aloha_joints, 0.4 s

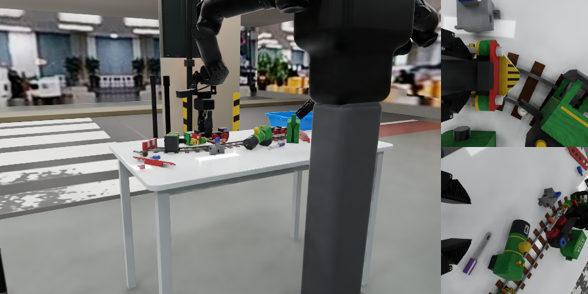R joints 125 -105 -84 -143 -68 26 -25, 297 -86 164, 44 54 -72, 78 -63 1, 45. L joints -86 25 -122 -65 -141 -36 46, 541 229 70, 0 0 -100, 100 10 0, 36. Camera -729 828 344, 86 -46 -23, -47 -88 0
[-1.506, 0.430, -2.125, -1.132, -2.458, -0.629, 0.806, 0.36, 2.181, -1.836, -1.469, -2.498, -1.183, 0.461, -0.429, 0.46]

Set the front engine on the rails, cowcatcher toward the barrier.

[-1.506, 0.430, -2.125, -1.138, -2.458, -0.628, 0.806, 0.00, 2.181, -1.836, -1.469, -2.498, -1.183, 0.461, -0.429, 0.46]
